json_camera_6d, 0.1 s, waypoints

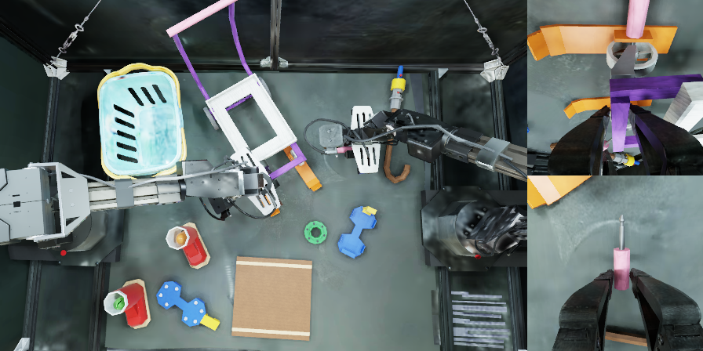R 209 -67 831, -21 14 97, -5 -99 13, 14. L 15 5 797, 31 -3 95, -52 -85 14, 14. Camera 866, -1 -15 -99
{"right": {"position": [0.209, -0.067, 0.831], "rotation": [-0.977, 0.020, -0.213, -0.049, -0.990, 0.132], "gripper": 0.014}, "left": {"position": [0.015, 0.005, 0.797], "rotation": [-0.800, 0.534, 0.275, -0.516, -0.845, 0.141], "gripper": 0.014}}

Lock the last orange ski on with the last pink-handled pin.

{"right": {"position": [0.184, -0.091, 0.835], "rotation": [-0.919, 0.298, -0.257, -0.341, -0.930, 0.138], "gripper": 0.000}, "left": {"position": [0.012, 0.009, 0.807], "rotation": [-0.796, 0.540, 0.273, -0.517, -0.842, 0.155], "gripper": 0.000}}
